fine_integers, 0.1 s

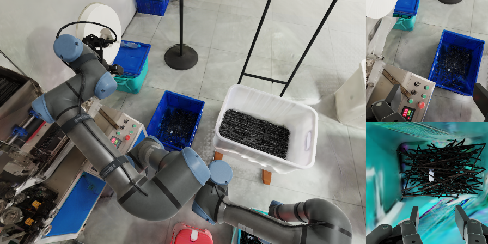R -303 -598 400, 1 1 -100, -97 26 -1, 48. L 369 284 1124, 48 0 -88, 1 -100 1, 87. Camera -197 -46 1778, 46 0 -89, 3 -100 2
-30328,-59798,39962,-19055,24811,30,4756,36938,28363,112385,30381,196,7743,8701

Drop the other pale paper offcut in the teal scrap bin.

-30366,-59915,40071,-19077,24811,-14,4854,36939,28363,112388,30381,196,7743,8702
